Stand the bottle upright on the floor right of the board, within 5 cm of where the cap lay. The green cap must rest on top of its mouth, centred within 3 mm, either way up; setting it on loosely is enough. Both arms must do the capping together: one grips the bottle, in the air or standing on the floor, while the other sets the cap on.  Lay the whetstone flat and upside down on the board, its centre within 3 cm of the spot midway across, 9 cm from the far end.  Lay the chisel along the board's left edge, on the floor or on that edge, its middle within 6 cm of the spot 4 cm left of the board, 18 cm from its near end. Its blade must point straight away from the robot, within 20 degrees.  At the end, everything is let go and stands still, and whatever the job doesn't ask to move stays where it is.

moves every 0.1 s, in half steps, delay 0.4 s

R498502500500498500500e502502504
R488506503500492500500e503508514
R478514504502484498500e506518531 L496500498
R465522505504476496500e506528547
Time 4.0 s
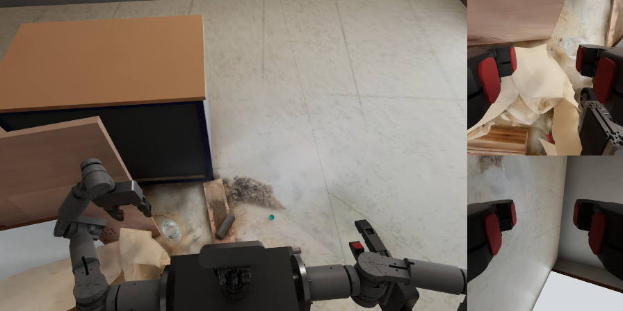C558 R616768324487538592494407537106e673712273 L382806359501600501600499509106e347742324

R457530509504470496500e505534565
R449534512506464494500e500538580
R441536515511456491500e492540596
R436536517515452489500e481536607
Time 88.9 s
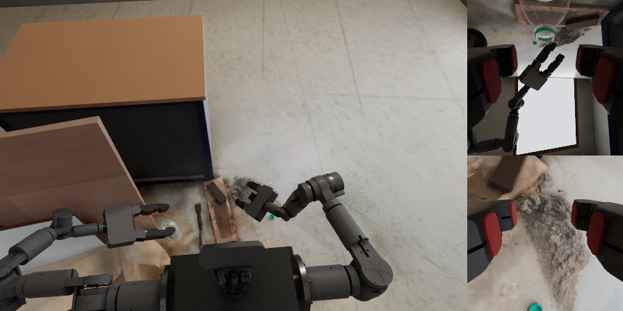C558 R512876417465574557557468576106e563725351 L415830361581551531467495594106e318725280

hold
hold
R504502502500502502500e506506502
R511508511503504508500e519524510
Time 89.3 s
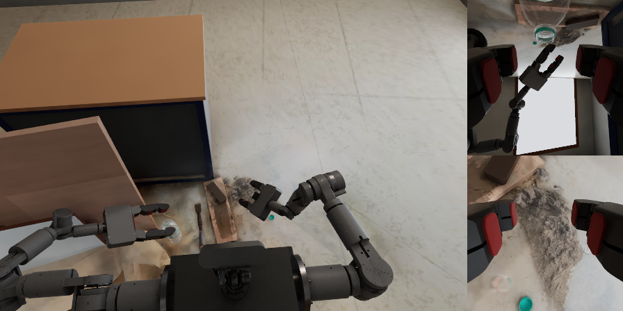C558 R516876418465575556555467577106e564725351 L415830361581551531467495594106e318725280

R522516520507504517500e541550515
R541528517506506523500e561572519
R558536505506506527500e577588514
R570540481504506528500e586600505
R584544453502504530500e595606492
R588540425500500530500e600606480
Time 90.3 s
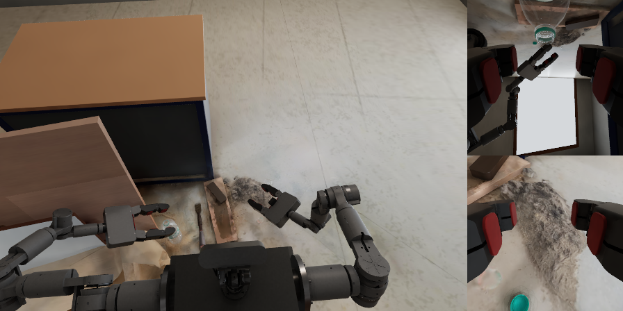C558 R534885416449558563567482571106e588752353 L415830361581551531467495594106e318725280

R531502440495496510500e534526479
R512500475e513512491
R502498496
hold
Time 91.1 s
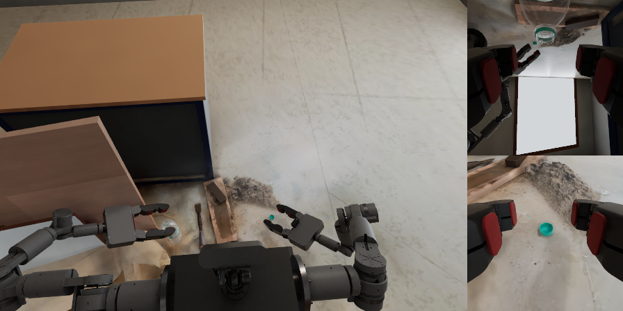C558 R552890388436550557567500575106e608771343 L415830361581551531467495594106e318725280

R502566500500528500500e482562454
R504540494498514500500e490536473
R500510496
hold
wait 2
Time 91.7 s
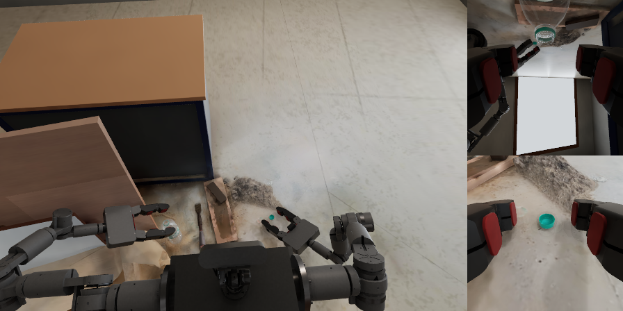C558 R551899389443550565576501565106e606778338 L415830361581551531467495594106e318725280

hold
R502502500e500504496
R504502498e502504496
R504502498e502504496
Re500504496
hold
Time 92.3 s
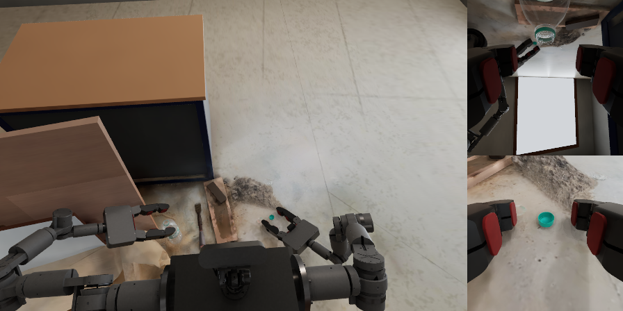C558 R552899389444550566576501565106e605779337 L415830361581551531467495594106e318725280

hold
hold
hold
R500500500500500500495
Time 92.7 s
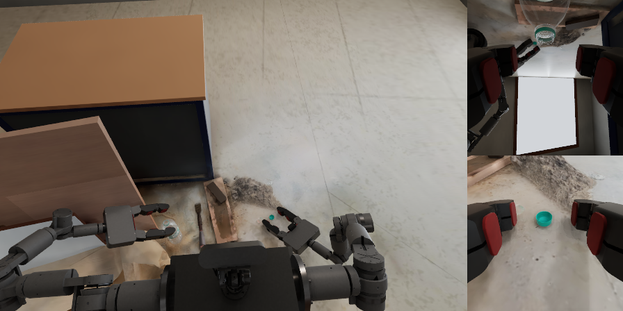C558 R553899390444550566576500565106e605779337 L415830361581551531467495594106e318725280

R500500500500500500495
R500500500500500500489
R500500500500500500489
R500500500500500500489
R500500500500500500489
R500500500500500500489
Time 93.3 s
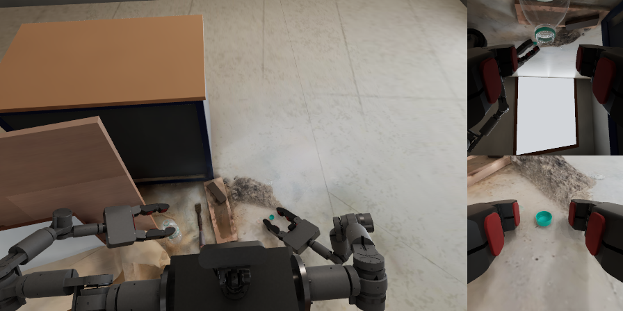C558 R553899390444550566576500565088e605779337 L415830361581551531467495594106e318725280

R500500500500500500489
R500500500500500500491
R500500500500500500489
R500500500500500500493
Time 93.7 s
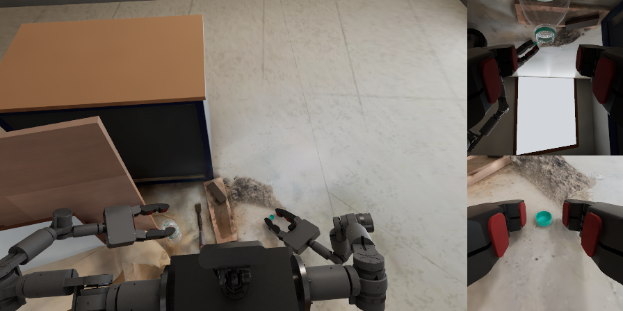C558 R553899390444550566576500565051e605779337 L415830361581551531467495594106e318725280

R500500498500500500489
R500500500500500500495
hold
hold
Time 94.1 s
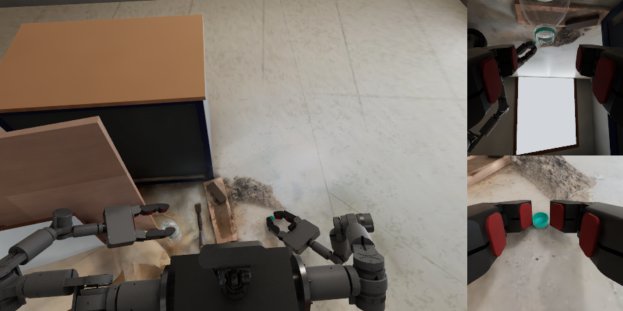C558 R553899389444550566576500565019e605779337 L415830361581551531467495594106e318725280

hold
hold
hold
hold
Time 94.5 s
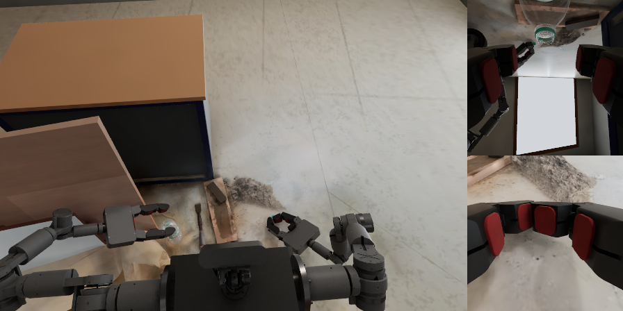C558 R552899389444550566576501565002e605779337 L415830361581551531467495594106e318725280

hold
hold
hold
hold
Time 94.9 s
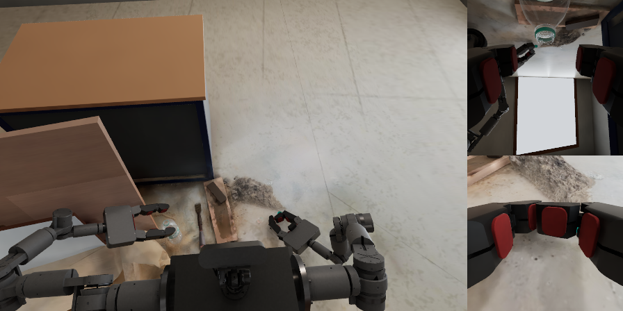C558 R553899390444550566577500564001e605779337 L415830361581551531467495594106e318725280

hold
hold
hold
hold
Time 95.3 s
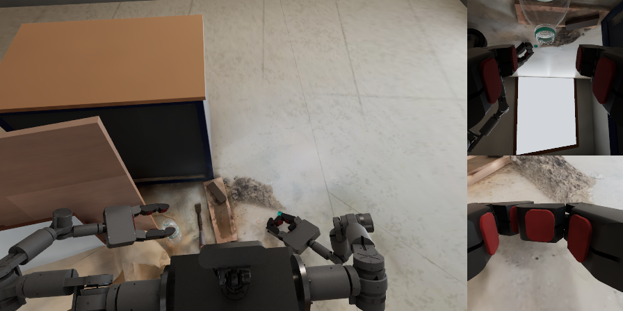C558 R553899389444550566576501565001e605779337 L415830361581551531467495594106e318725280

hold
hold
hold
hold
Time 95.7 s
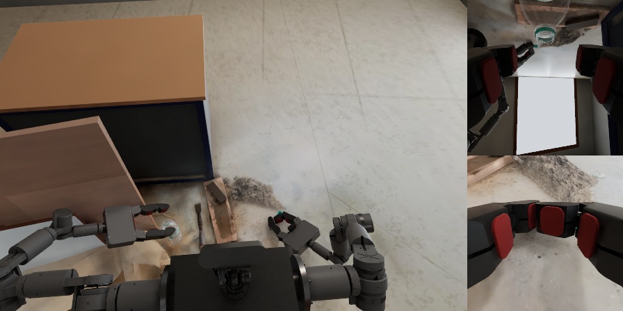C558 R553900389444550566576501565001e605779337 L415830361581551531467495594106e318725280

hold
hold
hold
hold
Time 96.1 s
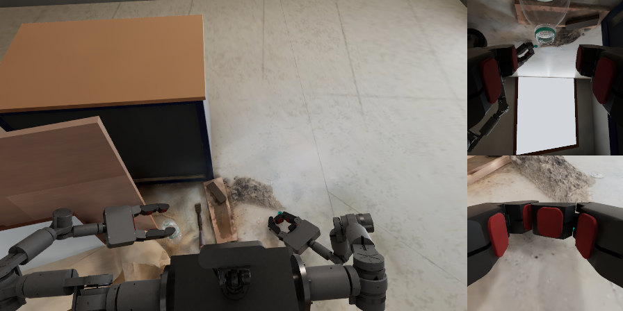C558 R553900389444550566576500565000e606779337 L415830361581551531467495594106e318725280

hold
hold
hold
hold
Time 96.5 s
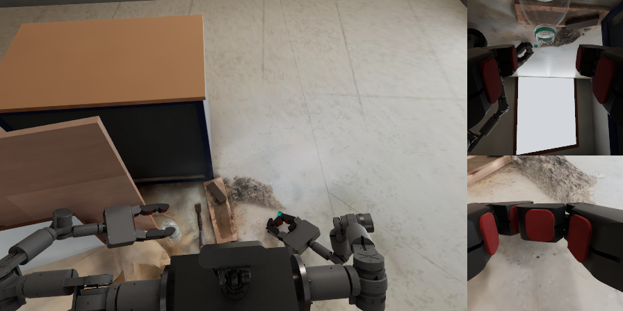C558 R553900389444550566576501565001e605779337 L415830361581551531467495594106e318725280

hold
hold
hold
hold
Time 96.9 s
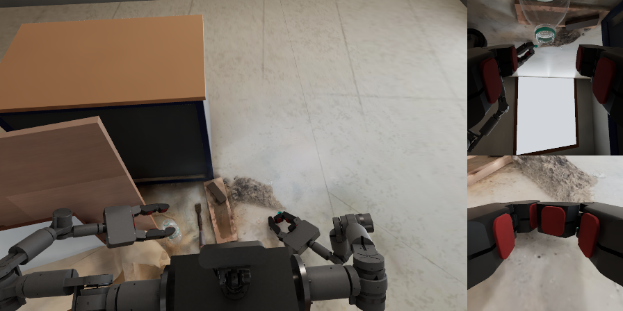C558 R553900389444550566576501565001e605779337 L415830361581551531467495594106e318725280

hold
hold
hold
hold
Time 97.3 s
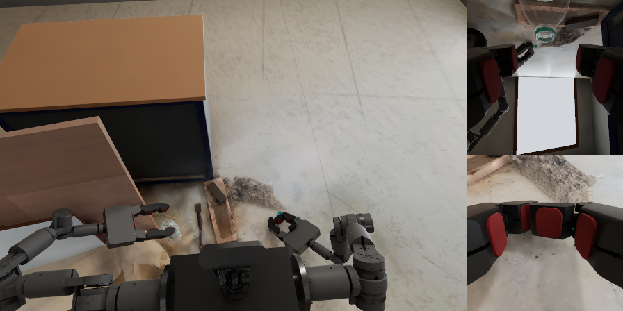C558 R553900389444550566576500565000e606779337 L415830361581551531467495594106e318725280

hold
hold
hold
hold
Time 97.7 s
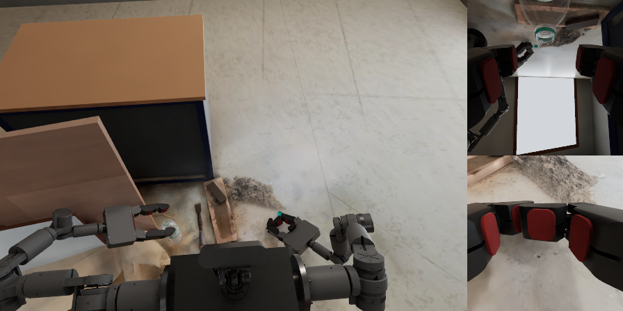C558 R553900389444550566576501565001e605779337 L415830361581551531467495594106e318725280

hold
hold
hold
hold
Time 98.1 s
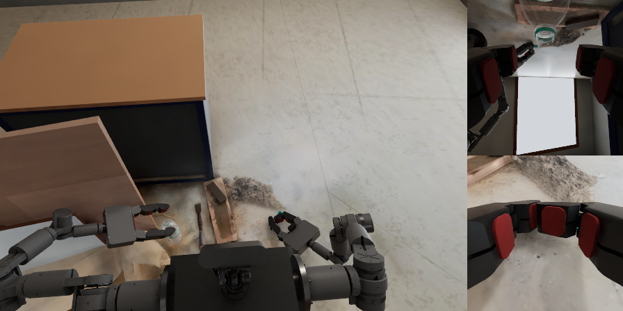C558 R553900389444550566576501565001e605779337 L415830361581551531467495594106e318725280

hold
hold
hold
hold
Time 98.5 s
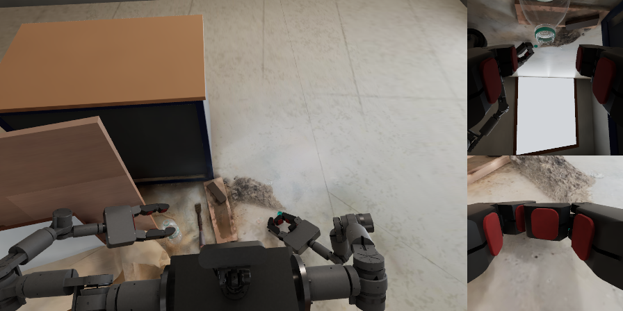C558 R553900389444550566576501565000e606779337 L415830361581551531467495594106e318725280

hold
hold
hold
hold
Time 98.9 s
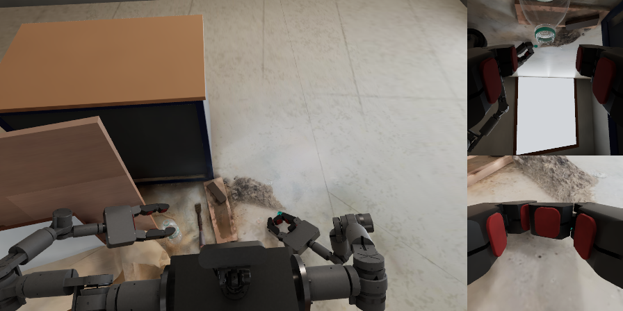C558 R553900389444550566576501565001e605779337 L415830361581551531467495594106e318725280

hold
hold
hold
hold
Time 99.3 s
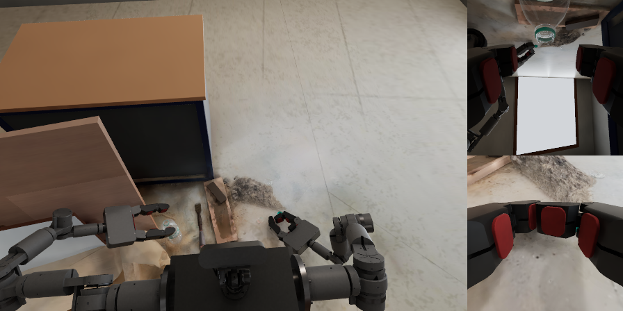C558 R553900389444550566576500564001e605779337 L415830361581551531467495594106e318725280

hold
hold
hold
hold
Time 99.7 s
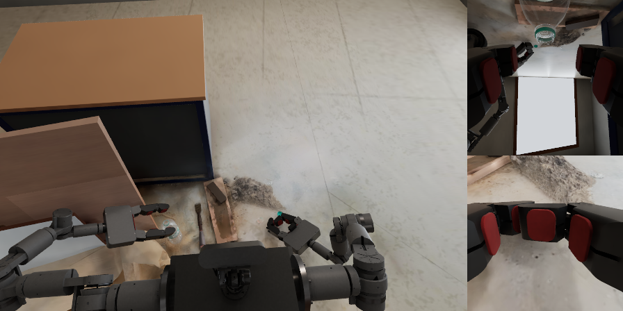C558 R553900389444550566576501565001e605779337 L415830361581551531467495594106e318725280

hold
hold
hold
hold
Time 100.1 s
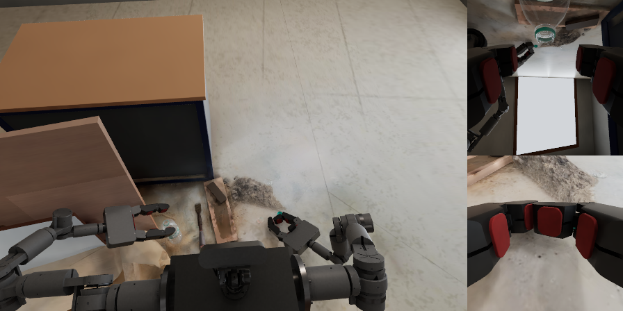C558 R553900389444550566576501565001e605779337 L415830361581551531467495594106e318725280

hold
hold
hold
hold
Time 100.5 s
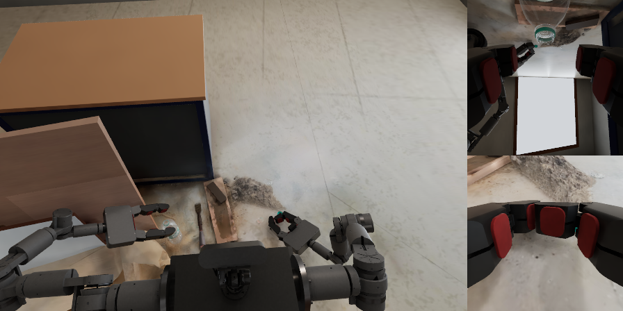C558 R553900389444550566576500564001e605779337 L415830361581551531467495594106e318725280

hold
hold
hold
hold
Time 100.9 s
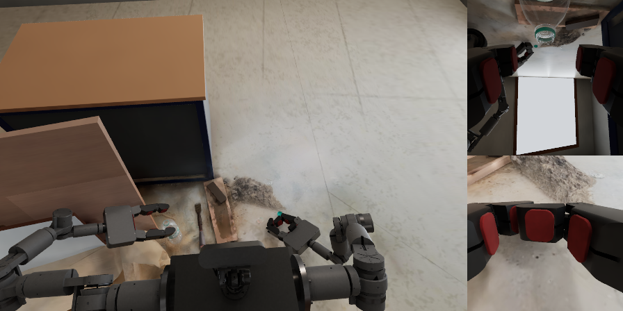C558 R553900389444550566576501565001e605779337 L415830361581551531467495594106e318725280

hold
hold
hold
hold
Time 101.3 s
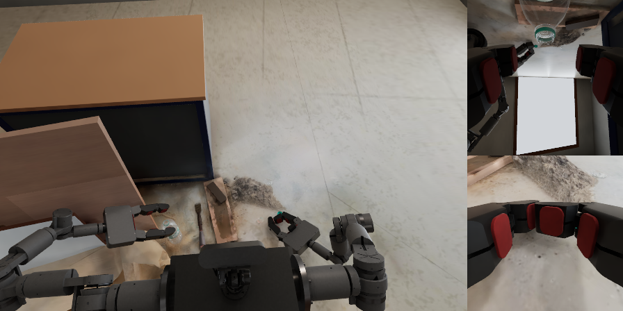C558 R553900389444550566576501565002e605779337 L415830361581551531467495594106e318725280

hold
hold
hold
hold
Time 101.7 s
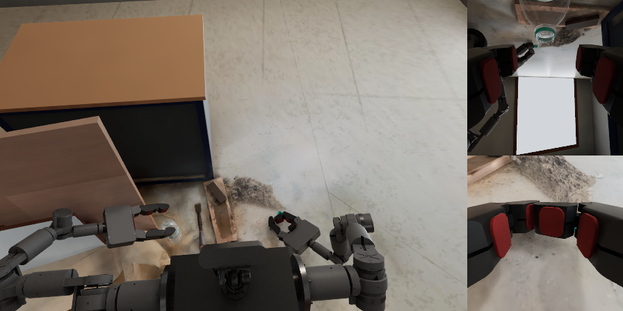C558 R553900389444550566576500564001e605779337 L415830361581551531467495594106e318725280

hold
hold
hold
hold
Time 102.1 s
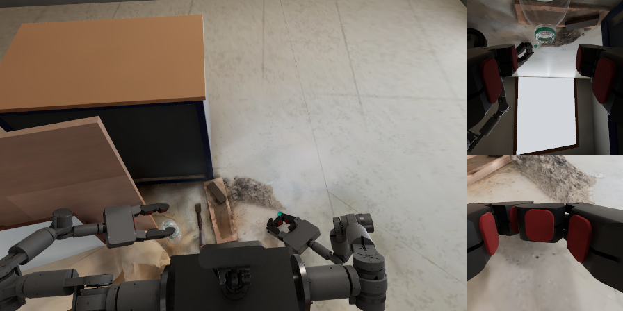C558 R553900389444550566576501565001e605779337 L415830361581551531467495594106e318725280

hold
hold
hold
hold
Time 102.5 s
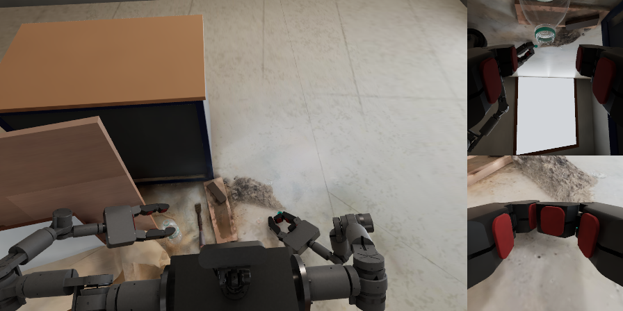C558 R553900389444550566576501565001e605779337 L415830361581551531467495594106e318725280

hold
hold
hold
hold
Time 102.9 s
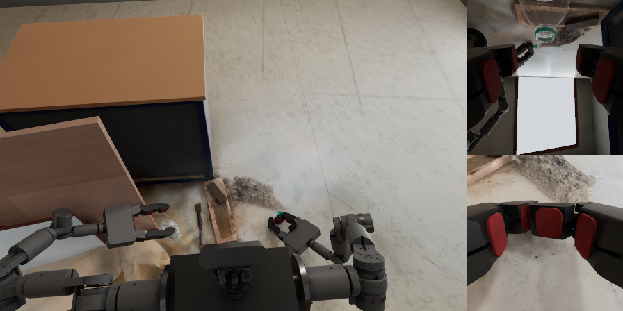C558 R553900389444550566576500565000e606779337 L415830361581551531467495594106e318725280

hold
R500488502
R500476500
R500470500
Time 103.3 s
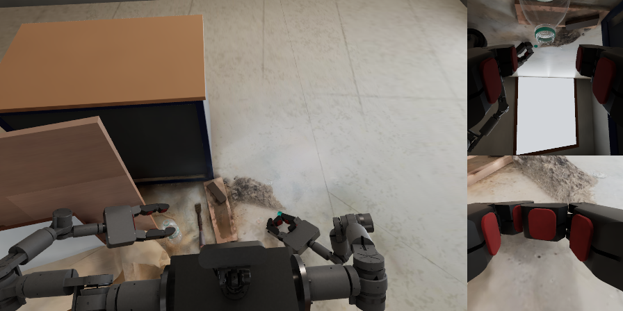C558 R553900389444550566576501565001e605779337 L415830361581551531467495594106e318725280

R500482502
R508492505500506500540
R519494510500510500540
R521494510500510500540
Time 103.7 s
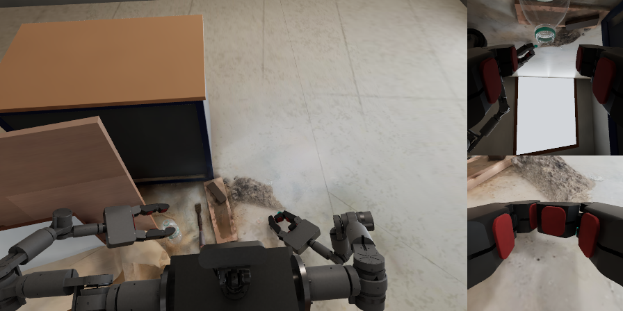C558 R553896389444550566577501564001e606777339 L415830361581551531467495594106e318725280

R517494509502510500540
R515494509502510500540
R515492509500508500532
R512496505500506500517
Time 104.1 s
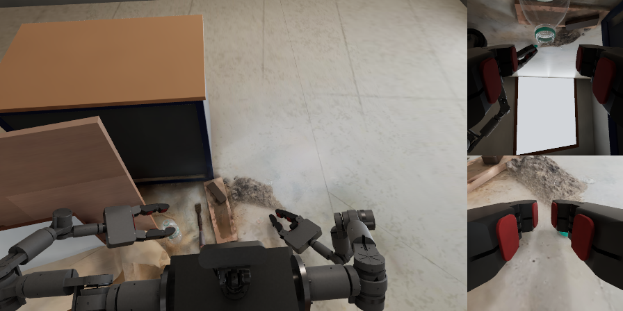C558 R555894390447551568579501561048e606775340 L415830361581551531467495594106e318725280

R512498503500506500505
R512496505
R511496507500504500500
R510498505500506500500
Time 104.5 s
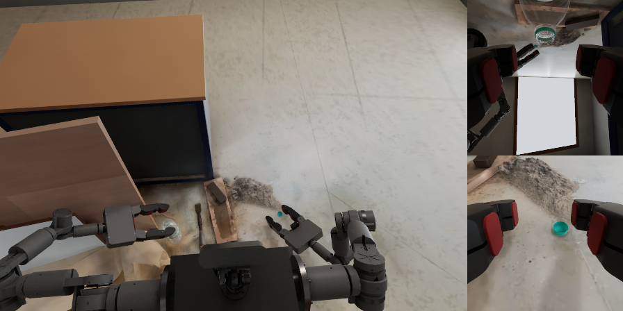C558 R558893391451550571583501556104e607775340 L415830361581551531467495594106e318725280

R508498505
R508496505500504500500
R506498502
R506498502500504498500
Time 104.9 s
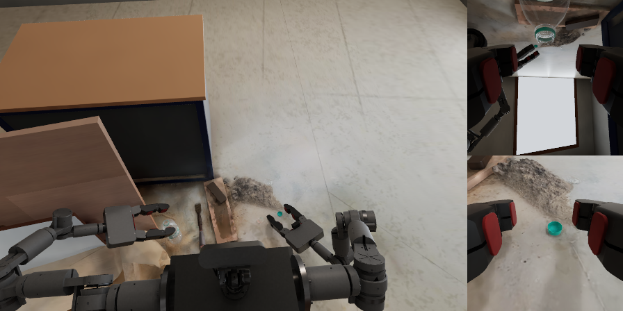C558 R560893393454550573585501553106e607775341 L415830361581551531467495594106e318725280

R506498502
R506498502
R506498502500502500500
R504498502
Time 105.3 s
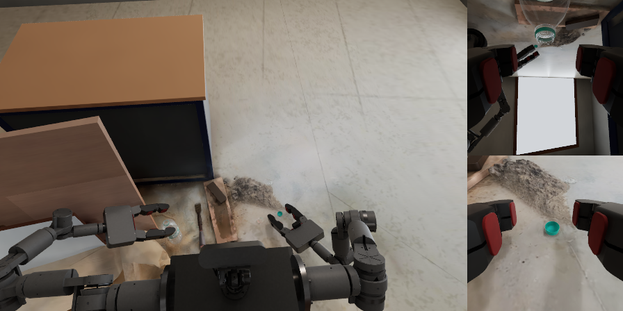C558 R562892393456550574586501551106e607775341 L415830361581551531467495594106e318725280

R504498502500504500500
R504498502
R504498502
R504500502500502500500
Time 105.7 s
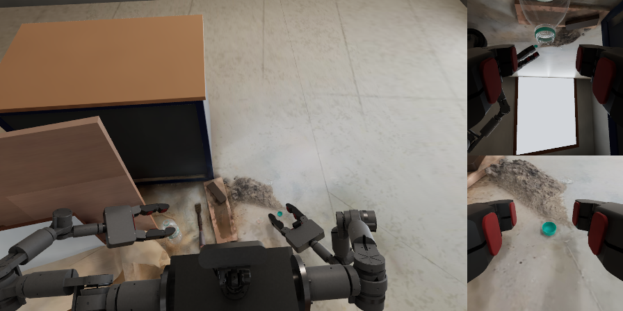C558 R563892394457550575587500549106e607774341 L415830361581551531467495594106e318725280

R504500502
R504498502500502500500
R504498502
R504498502500502500500
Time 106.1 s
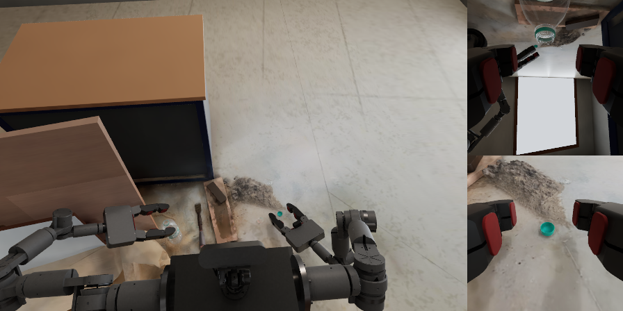C558 R564891394459550576588500548106e607774341 L415830361581551531467495594106e318725280

R504498502
hold
hold
hold
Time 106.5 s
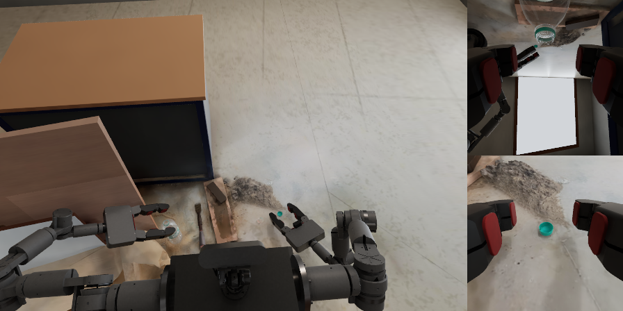C558 R564891394459550576588501547106e608774341 L415830361581551531467495594106e318725280

hold
R500520500e497516488
R502554498e493542467
R502558498e493544461
R501534492e496526478
R498508498
hold
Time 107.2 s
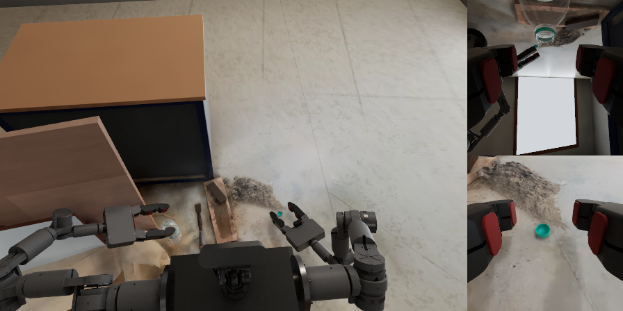C558 R565893396460549577589500546106e607775340 L415830361581551531467495594106e318725280

hold
hold
Re500502498
R500502500e498504498
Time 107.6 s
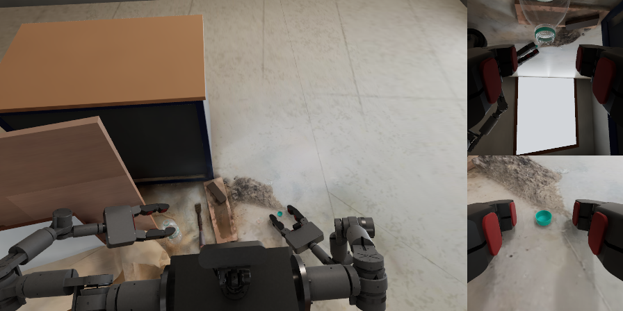C558 R565899395460550577589501546106e607780336 L415830361581551531467495594106e318725280

R500504500e498504496
Re500504498
hold
R498508502
R498508502
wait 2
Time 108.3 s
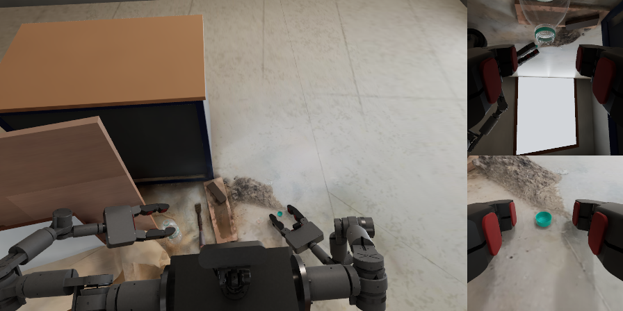C558 R565899395460550577589501546106e606780336 L415830361581551531467495594106e318725280

hold
R500502498500500500495
R500500500500500500495
R500500500500500500489
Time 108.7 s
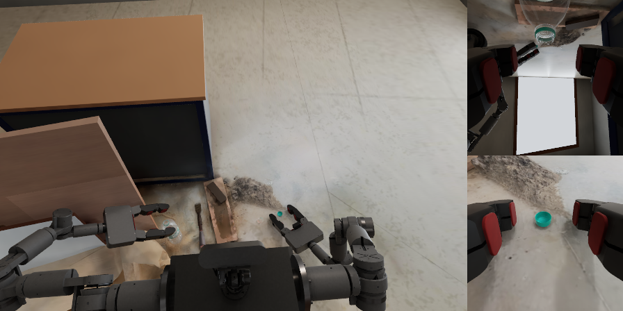C558 R565899395460550577589501546106e606781336 L415830361581551531467495594106e318725280

R500500500500500500489
R500502500500500500489
R500500500500500500489
R500500500500500500489
R500500500500500500489
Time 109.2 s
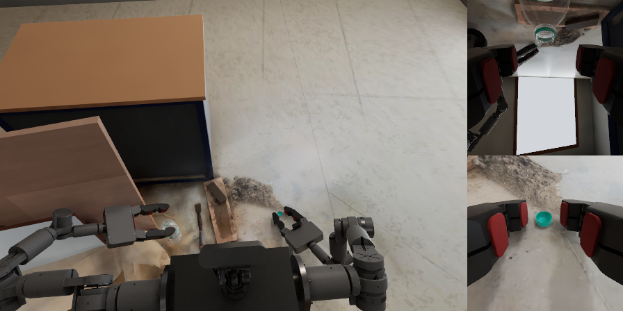C558 R565899395460550577589501546077e606781336 L415830361581551531467495594106e318725280

R500500500500500500491
R500500500500500500489
R500500500500500500494
R500500500500500500491
